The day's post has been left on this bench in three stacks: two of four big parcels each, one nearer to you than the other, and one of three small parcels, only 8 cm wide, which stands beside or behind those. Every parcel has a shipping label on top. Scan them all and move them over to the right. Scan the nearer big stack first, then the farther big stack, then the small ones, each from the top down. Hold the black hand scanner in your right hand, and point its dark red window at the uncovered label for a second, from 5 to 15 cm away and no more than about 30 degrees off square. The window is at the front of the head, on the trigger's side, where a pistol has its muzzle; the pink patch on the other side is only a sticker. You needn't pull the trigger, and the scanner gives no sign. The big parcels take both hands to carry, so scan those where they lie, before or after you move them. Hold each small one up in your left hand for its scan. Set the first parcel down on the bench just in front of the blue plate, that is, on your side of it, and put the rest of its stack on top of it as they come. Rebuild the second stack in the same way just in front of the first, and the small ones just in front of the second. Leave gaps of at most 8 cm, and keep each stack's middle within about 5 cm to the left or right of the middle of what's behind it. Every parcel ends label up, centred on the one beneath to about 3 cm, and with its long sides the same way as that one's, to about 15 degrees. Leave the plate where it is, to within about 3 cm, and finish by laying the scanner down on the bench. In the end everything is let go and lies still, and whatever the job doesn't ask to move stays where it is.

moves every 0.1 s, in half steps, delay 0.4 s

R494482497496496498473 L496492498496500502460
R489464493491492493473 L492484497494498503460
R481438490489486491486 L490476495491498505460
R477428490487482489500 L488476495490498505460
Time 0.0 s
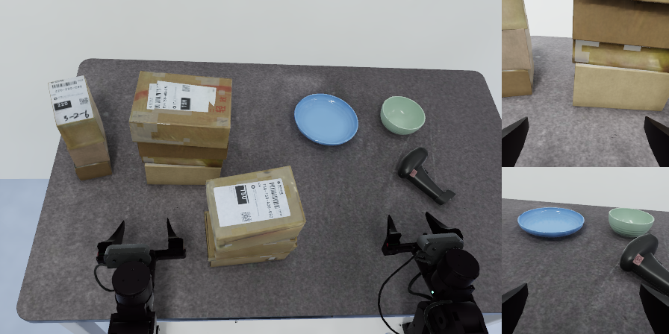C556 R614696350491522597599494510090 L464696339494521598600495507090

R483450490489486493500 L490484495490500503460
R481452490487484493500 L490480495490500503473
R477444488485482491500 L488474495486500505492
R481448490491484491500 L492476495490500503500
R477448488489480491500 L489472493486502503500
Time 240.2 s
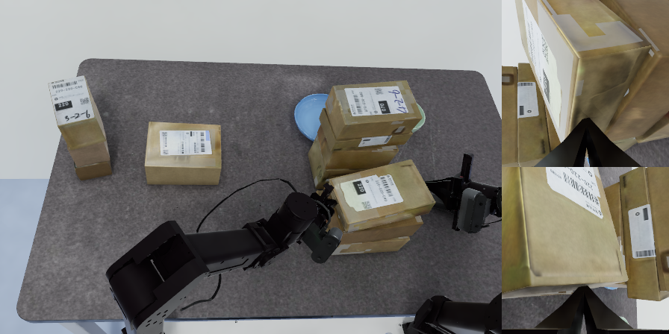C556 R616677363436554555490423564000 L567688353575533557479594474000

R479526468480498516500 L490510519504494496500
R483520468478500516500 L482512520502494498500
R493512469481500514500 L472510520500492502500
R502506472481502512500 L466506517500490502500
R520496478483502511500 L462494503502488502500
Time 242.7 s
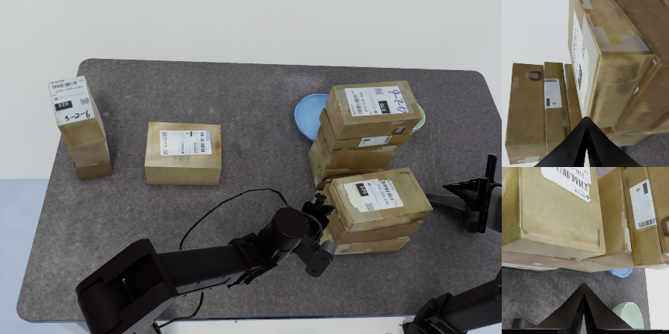C556 R627676361433555550493428569000 L562680346576525560485597478000

R456472500491490493500 L465498511502498504500
R438464500489488493500 L451502514501500508500
R434466498485488491500 L449506511499502510500
R432466500485488491500 L447506509499502510500
R458478498490494495500 L468506503499502506500
R458482500493494493500 L463508505499502508500
R444478501493490489500 L451506510497500508500
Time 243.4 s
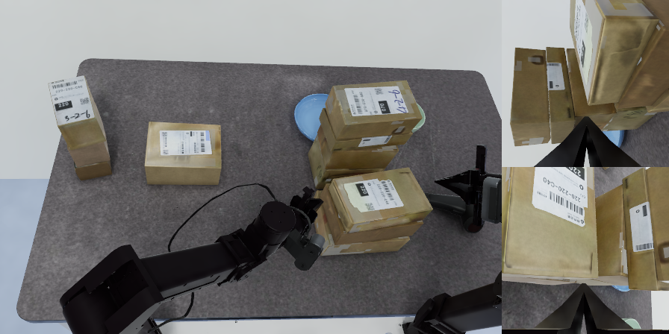C556 R619671361433561542485432572000 L554679349574525562484597479000

R433472504493488489500 L441504513497498508500
R433476506495490491500 L441506511497500510500
R431480506495492491500 L441508511497500510500
R433482508497492490500 L443508509497498508500
R433484512501492490500 L445508509497498508500
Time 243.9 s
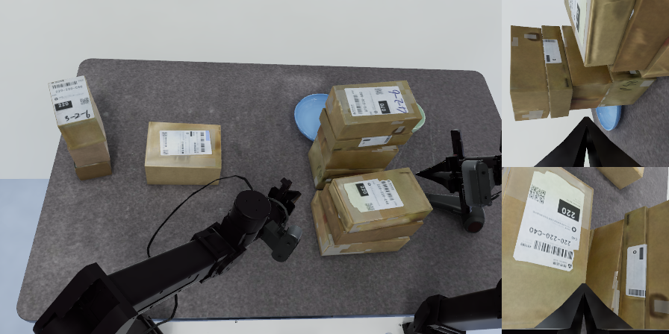C556 R605665362434569531472440575000 L542678353571529564481596479000

R430486514503494492500 L443506509497498508500
R428486516505494492500 L443506509497498508500
R455490514 L468508503
R454494516504500498500 L468508503498500504500
R440496519506500499500 L455506506498498504500
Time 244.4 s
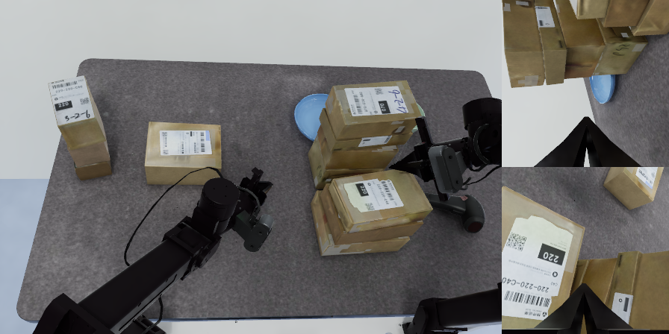C556 R588661362438575522460446574000 L526678357567532567477595478000

R424492521510498499500 L445506509498496504500
R448492519508500499500 L466506503
R448496521508502501500 L466508503496498504500
R436502524510504501500 L455508506496496504500
R423504529512504503500 L447506511498494504500
